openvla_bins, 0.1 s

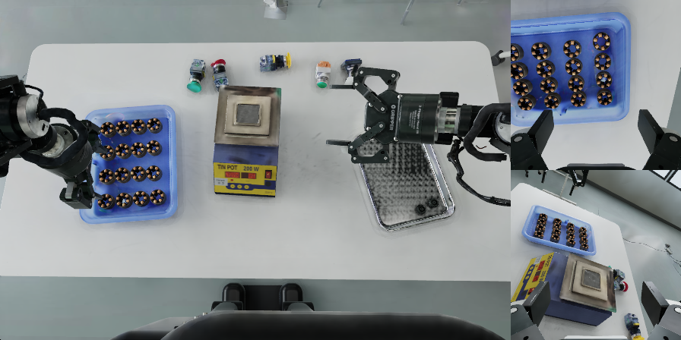R 123 -93 628, -88 -11 47, 3 -98 -18, 87. L -297 9 719, 3 28 96, 1 96 -28, 87. Camera 859, -3 -28 -96

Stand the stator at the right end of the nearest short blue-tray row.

done
